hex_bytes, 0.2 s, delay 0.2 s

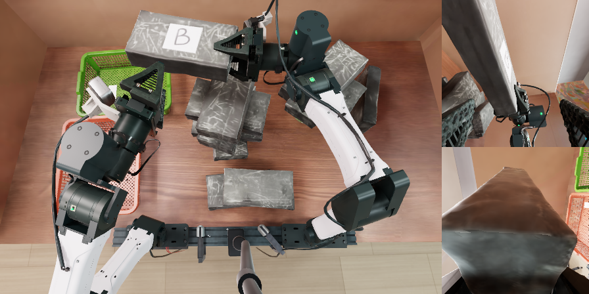R -13 471 360, -100 1 7, 0 100 -2, 48. L -125 424 264, 38 4 92, 20 -98 -4, 88. Camera 913, -2 95 31, 100 2 0

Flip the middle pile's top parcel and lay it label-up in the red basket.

800800800800800800F377C37BC9107BC86777D009
